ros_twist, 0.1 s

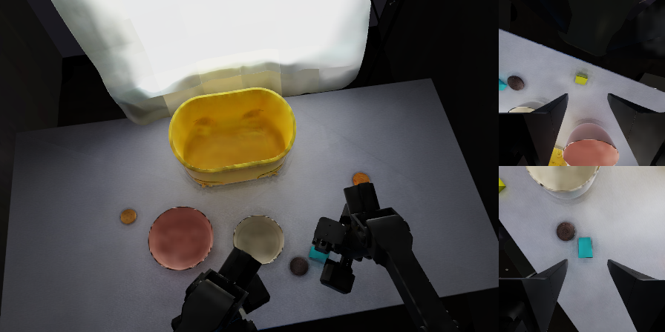R 330 -193 77, 12 21 -97, 87 -49 0, 61. L 229 63 98, 3 -4 -100, -39 92 -4, 61. Camera 149 20 996, 41 -5 -91, -12 -99 0

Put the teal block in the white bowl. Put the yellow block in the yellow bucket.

right_twist: {linear: {x: 0.000, y: 0.000, z: 0.000}, angular: {x: 0.00, y: 0.00, z: 0.00}}
right_gripper: {position: 0.062}
left_twist: {linear: {x: -0.035, y: -0.032, z: -0.036}, angular: {x: 0.08, y: 0.15, z: -0.65}}
left_gripper: {position: 0.061}
